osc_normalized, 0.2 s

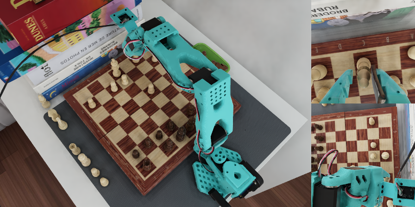R 298 -41 66, 47 -5 -88, -10 -100 0, 11. Camera -26 180 559, 34 -29 -89, -64 -77 1

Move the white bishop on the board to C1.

[0.001, 0.000, -0.004, 0.002, 0.010, -0.003, 0.54]
